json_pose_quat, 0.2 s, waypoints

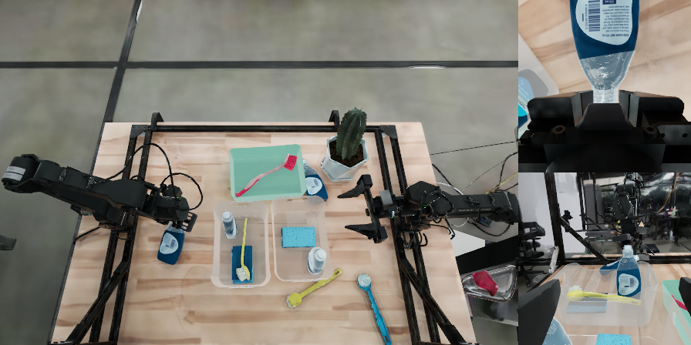R -23 -215 211, -11 99 3, 99 12 -4, 80. L -3 264 84, 12 -23 -96, 40 90 -17, 27. Camera -297 13 1043, 42 0 -91, 0 -100 0
{"right": {"position": [-0.023, -0.215, 0.211], "rotation": [0.546, -0.472, -0.510, -0.468], "gripper": 0.080}, "left": {"position": [-0.003, 0.264, 0.084], "rotation": [0.083, 0.199, 0.971, -0.104], "gripper": 0.027}}

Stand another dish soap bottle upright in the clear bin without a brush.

{"right": {"position": [-0.023, -0.215, 0.210]}, "left": {"position": [-0.008, 0.267, 0.096], "rotation": [0.083, 0.195, 0.971, -0.108], "gripper": 0.023}}
